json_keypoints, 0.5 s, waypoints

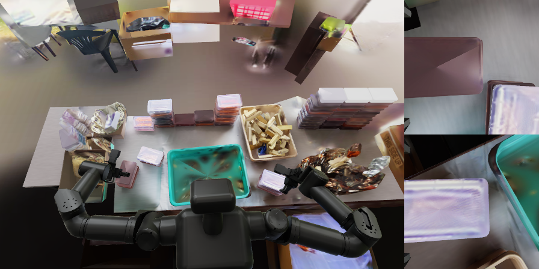R 241 -447 216, 9 17 -98, 89 -45 0, 107. L 359 530 171, 21 -8 -97, -25 -97 2, 107. Camera -41 34 1436, 46 -2 -89, -5 -100 -1
{"right": {"points": [229.8, -468.0, 333.3, 184.3, -418.4, 215.5, 297.2, -475.6, 215.8]}, "left": {"points": [333.8, 539.2, 288.4, 343.0, 468.9, 172.8, 375.2, 591.3, 170.2]}}

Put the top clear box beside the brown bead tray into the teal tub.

{"right": {"points": [229.7, -468.0, 333.2, 184.2, -418.4, 215.4, 297.2, -475.5, 215.7]}, "left": {"points": [341.6, 537.8, 292.1, 349.6, 470.6, 174.5, 380.6, 593.3, 174.6]}}
